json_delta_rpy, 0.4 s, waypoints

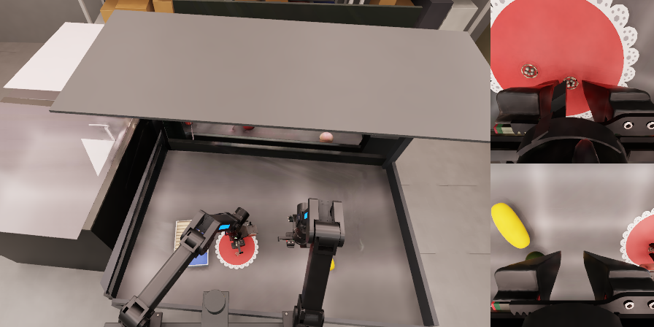R 298 -289 195, -2 0 -100, 1 100 0, 30. L 383 -50 15, 3 -16 -99, 97 26 -2, 30. Camera -93 -47 1344, 57 -2 -82, -1 -100 2

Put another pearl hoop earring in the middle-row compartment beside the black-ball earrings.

{"right": {"position": {"x": -0.5, "y": 0.0, "z": -0.5}, "rotation": {"roll": -0.1, "pitch": 0.0, "yaw": -0.1}, "grip": 0.36}, "left": {"position": {"x": 0.2, "y": 0.2, "z": -1.9}, "rotation": {"roll": 0.3, "pitch": -0.3, "yaw": -0.8}, "grip": 0.13}}
